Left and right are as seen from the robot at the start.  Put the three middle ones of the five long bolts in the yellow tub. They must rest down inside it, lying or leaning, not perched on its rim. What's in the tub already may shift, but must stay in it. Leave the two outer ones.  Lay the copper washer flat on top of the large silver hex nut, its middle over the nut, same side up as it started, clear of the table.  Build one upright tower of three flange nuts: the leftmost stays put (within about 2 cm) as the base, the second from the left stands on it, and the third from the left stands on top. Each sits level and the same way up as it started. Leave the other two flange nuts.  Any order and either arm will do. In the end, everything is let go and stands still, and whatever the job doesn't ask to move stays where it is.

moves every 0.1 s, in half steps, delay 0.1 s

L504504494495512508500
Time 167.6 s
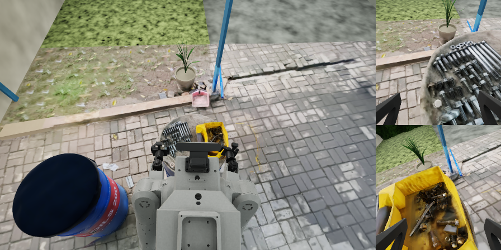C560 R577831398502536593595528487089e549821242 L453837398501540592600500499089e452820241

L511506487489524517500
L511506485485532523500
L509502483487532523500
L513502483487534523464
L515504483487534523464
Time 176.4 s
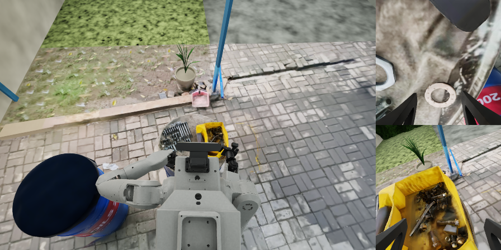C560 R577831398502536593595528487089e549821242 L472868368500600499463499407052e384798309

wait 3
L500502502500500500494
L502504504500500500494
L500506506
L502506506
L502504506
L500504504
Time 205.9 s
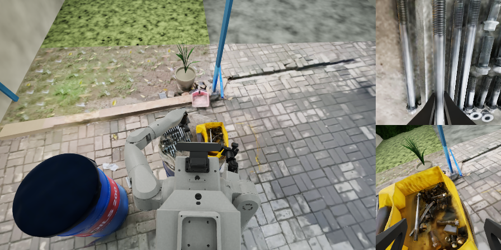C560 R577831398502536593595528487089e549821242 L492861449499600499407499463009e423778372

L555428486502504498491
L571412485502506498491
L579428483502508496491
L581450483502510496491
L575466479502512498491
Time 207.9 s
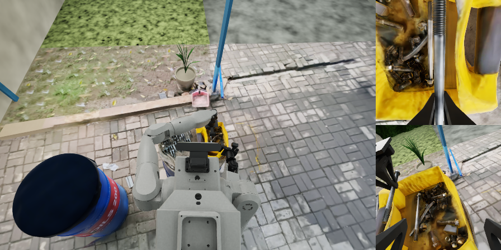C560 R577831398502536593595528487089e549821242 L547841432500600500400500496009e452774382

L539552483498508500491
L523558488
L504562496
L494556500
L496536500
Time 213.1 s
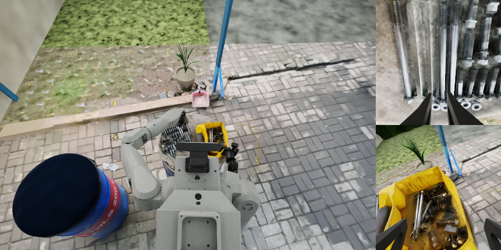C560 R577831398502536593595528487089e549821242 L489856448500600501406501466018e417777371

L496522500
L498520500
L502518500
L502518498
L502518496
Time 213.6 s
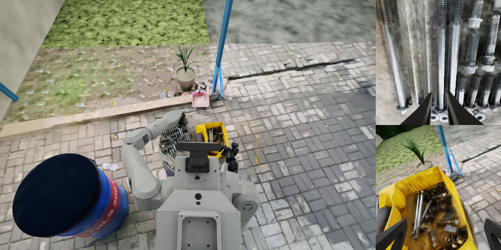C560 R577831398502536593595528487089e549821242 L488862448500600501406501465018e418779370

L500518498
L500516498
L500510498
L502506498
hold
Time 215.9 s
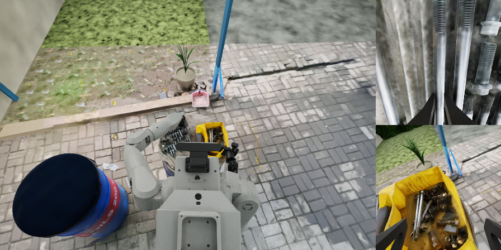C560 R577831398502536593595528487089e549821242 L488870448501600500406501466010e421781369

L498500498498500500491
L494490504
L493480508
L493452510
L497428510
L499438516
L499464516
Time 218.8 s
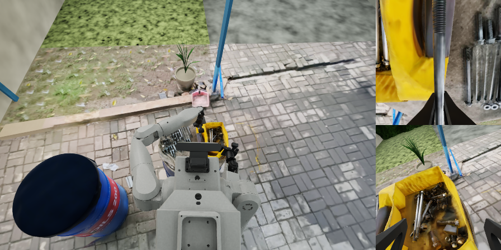C560 R577831398502536593595528487089e549821242 L524841439500600499402500480010e435775378

L559496484502510500491e539488514
L563494482500512500491e541488515
L567492486500512500491
L575492487502512498491
L557494486502510498491
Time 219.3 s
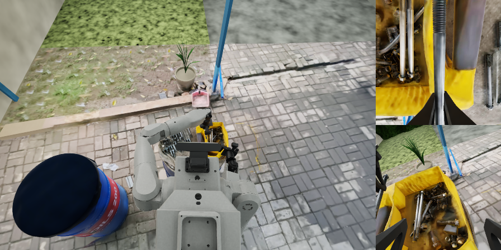C560 R577831398502536593595528487089e549821242 L538841435499600500401499489010e445774381

L557506480500512498491
L561518482500512500491
L565526484500512502491
L553544485500510500491
L531558486500506498491
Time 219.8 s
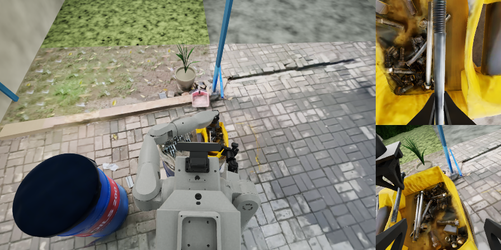C560 R577831398502536593595528487089e549821242 L553844432500600501400500499010e457775381

L507564492
L490560499
L496536502
L502524500
L510518499
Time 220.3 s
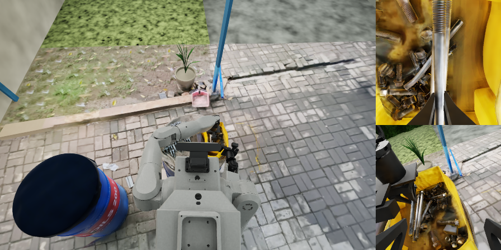C560 R577831398502536593595528487089e549821242 L552856431499600500400499499010e461779379

L508522495
L504522498e509520487
L500522496e505520488
L502522494
L504518496
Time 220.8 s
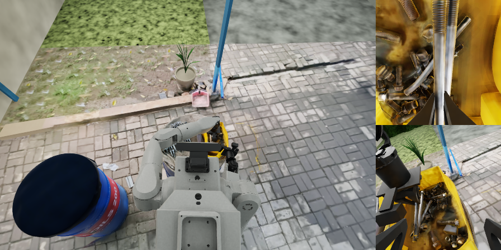C560 R577831398502536593595528487089e549821242 L553860431499600501400499500010e463782377

L506514500
L504508498500500498518
L504504498500500498518
L502502498500500498516
hold
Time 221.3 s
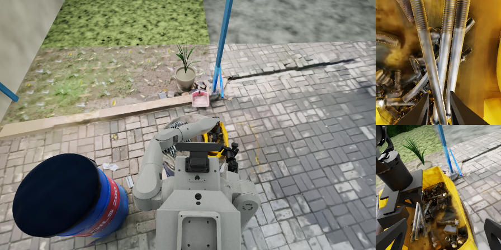C560 R577831398502536593595528487089e549821242 L554862431500600500400500499025e464782376

hold
L502504498
L502504498
hold
hold
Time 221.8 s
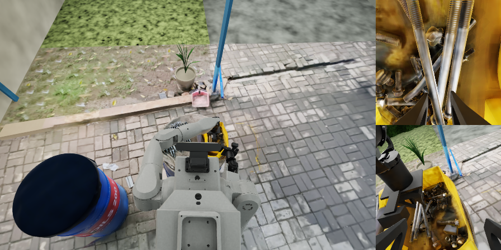C560 R577831398502536593595528487089e549821242 L554862431500600501400500500026e464782377

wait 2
L500470500
L500438500
L494402504
L489378515
L461410525
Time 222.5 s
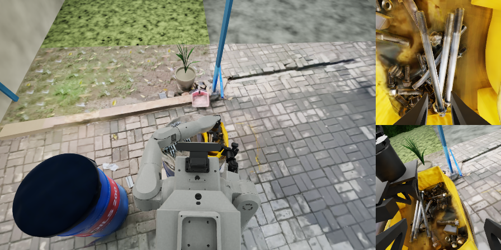C560 R577831398502536593595528487089e549821242 L554851429500600500400500501026e460780378

L438452530
L420482529
L437500516
L441498520498492502500
L443498518498486500500
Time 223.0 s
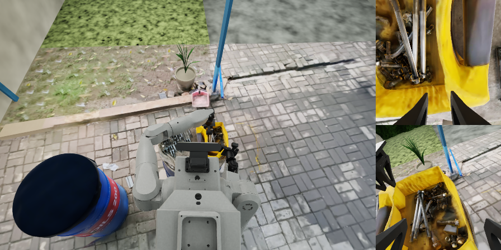C560 R577831398502536593595528487089e549821242 L541841436500600501400500498026e448774381

L433496520500482500500
L424502527500472502500e446490497
L423508525500462502500e450492495
L437508522500458502500
L447506519500458500500
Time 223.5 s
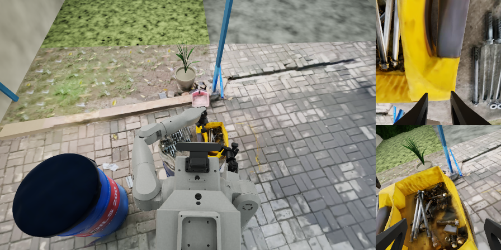C560 R577831398502536593595528487089e549821242 L526841440499600501403500476026e438774380

L455504515498460498500
L453510511498460500500
L452512509498460502500
L449510511498458502500
L451508513498458500500
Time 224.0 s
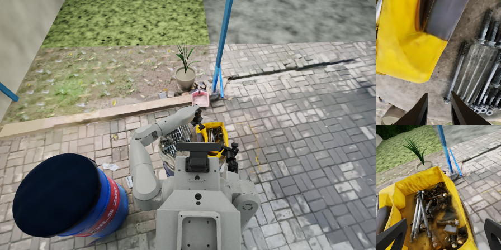C560 R577831398502536593595528487089e549821242 L516843444500600501417500444026e432775377

L451508513500458500500
L451510513498460500500e473496492
L451510513498460500500e474496494
L451508517500458500500
L451504519500458500500
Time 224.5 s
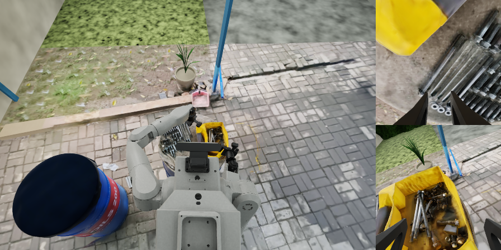C560 R577831398502536593595528487089e549821242 L504845447500600500445500416026e426776375

L451506517500458500500
L451512513498458500500
L451514511498460500500
L451512513500460500500
L451508515500458500500
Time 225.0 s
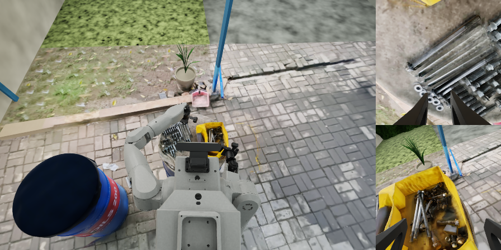C560 R577831398502536593595528487089e549821242 L494846451500600500475500403026e422778372

L453508515498458500500
L453510515498458500500
L453510513500458500500
L453510513500458500500
L451512511498458500500
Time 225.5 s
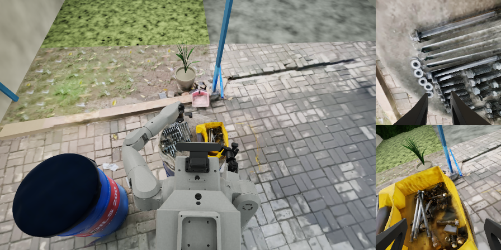C560 R577831398502536593595528487089e549821242 L484847455500600501511501401026e419780370

L451520513498464500500
L453526513500472498500
L464538508498484498500
L474544502498494500500
L486532499e513524489
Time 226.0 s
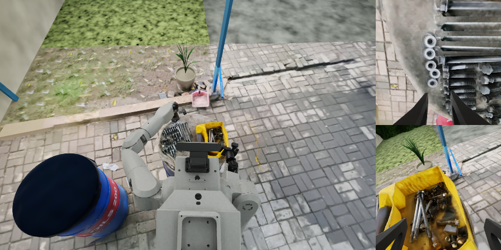C560 R577831398502536593595528487089e549821242 L472854459499600500535501406026e418783367

L502526496e517524489
L510524495
L510526493
L504518500
L500518500
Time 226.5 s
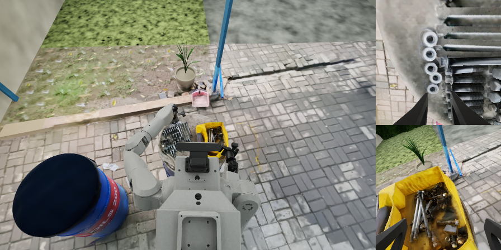C560 R577831398502536593595528487089e549821242 L472859458499600500535501406026e420787365

L500516500
L504514500
L504512500e516516493
L504506500e514514495
L506506496
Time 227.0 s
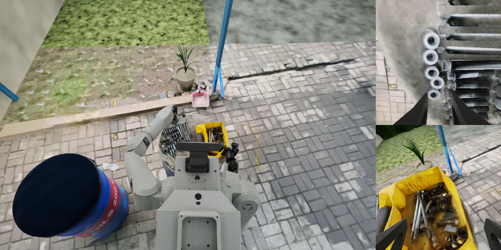C560 R577831398502536593595528487089e549821242 L471861459500600501535501406026e422789364

L506506494
L504502496
L504502496
L502502496
L502502498
L502502498
L500506500498500498487
L500510502498500498487
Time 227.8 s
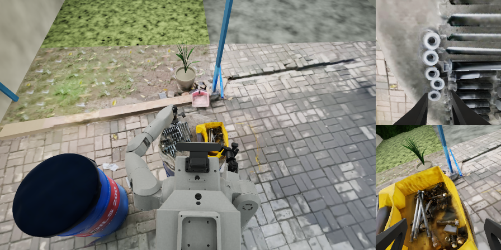C560 R577831398502536593595528487089e549821242 L471862459500600501535501406023e423790364

L500514504498500500492
L502512504
L504510504
L504512502
L502514502
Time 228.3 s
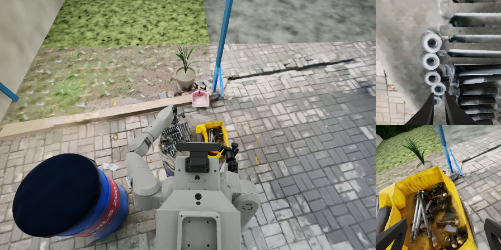C560 R577831398502536593595528487089e549821242 L471865459500600499535500406012e425791364

L502510500500500498515e512514493
L502504500500500498515e510512493
L502502498500500500509
L504504496
hold
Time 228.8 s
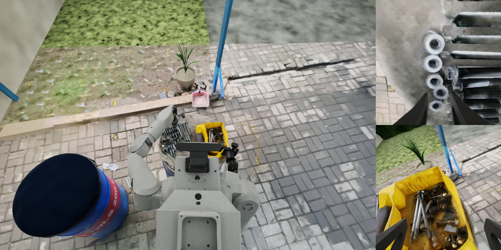C560 R577831398502536593595528487089e549821242 L471867459500600500535500406026e427792363

L504500498
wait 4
L502506498
L502510498
L502512500
L500516500
L500514498
L502508496
hold
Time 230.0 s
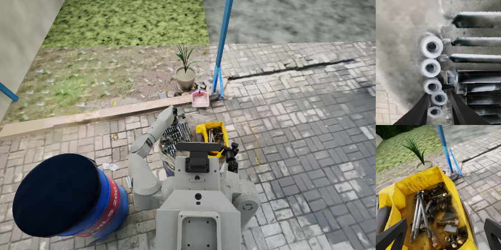C560 R577831398502536593595528487089e549821242 L471869459500600500535500406026e428793363

hold
hold
hold
L502498502500500498485
L500500502500500498485
L500500500500500500491
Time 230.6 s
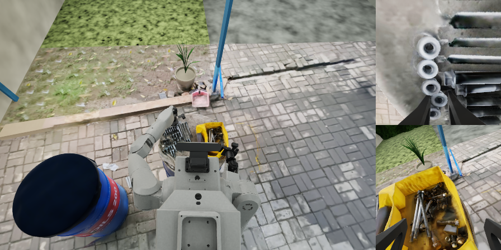C560 R577831398502536593595528487089e549821242 L472869459501600499534499406017e427793363

L498500502500500500494
L498500502500500500494
L498500500500500500494
L498502500500500500504
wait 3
L494492502
L492484503
L492462503
L492444501
L478448505
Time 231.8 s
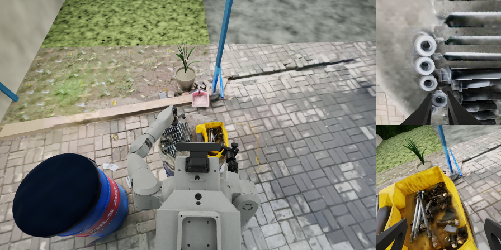C560 R577831398502536593595528487089e549821242 L472866458501600498534498406017e426793363

L470468506
L466488500e485504491
L472496496e491510489
L488510493
L501516492
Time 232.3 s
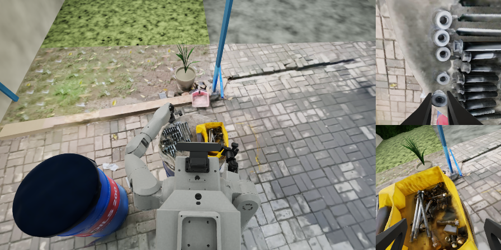C560 R577831398502536593595528487089e549821242 L465859460500600500535500406017e422791362

L502516496
L504514498
L502514500
L500512500
L500506500e512512495
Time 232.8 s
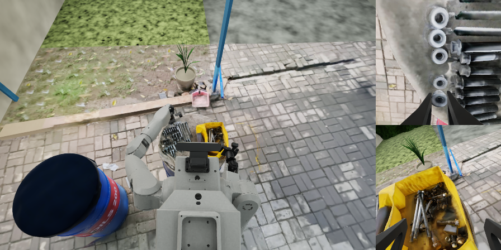C560 R577831398502536593595528487089e549821242 L465863459500600499534499406017e422792362

Le510510495
L502504498
L504506494
L502504496
L502502496
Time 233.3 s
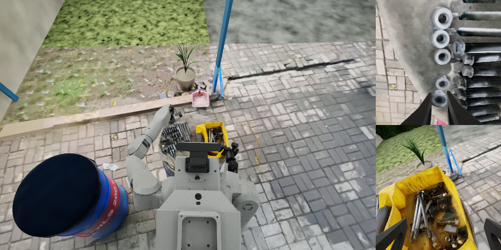C560 R577831398502536593595528487089e549821242 L465863460501600500535500406017e424793361

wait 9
L500506500
L502512500
L504514498
L504516498
L502516500
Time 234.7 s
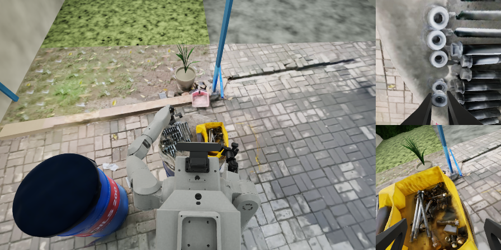C560 R577831398502536593595528487089e549821242 L466865458501600499535499406017e424794361

L500510502
L500504502e512510495
Le510508497
hold
L504502500
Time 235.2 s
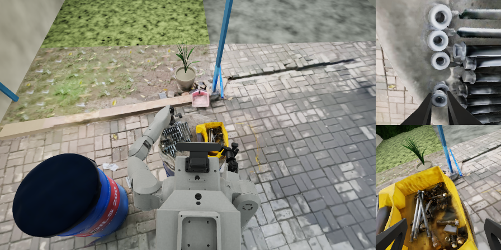C560 R577831398502536593595528487089e549821242 L465866459501600500535500406017e426796360

hold
hold
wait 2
L500500500500500500517
L500500500500500500517
L500500500500500500513
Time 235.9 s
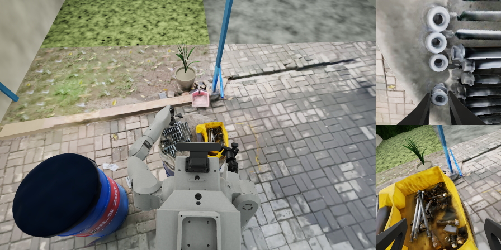C560 R577831398502536593595528487089e549821242 L466866459501600499535499406026e426796360

hold
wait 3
L498494500
L496486502
L496476500
L496466502
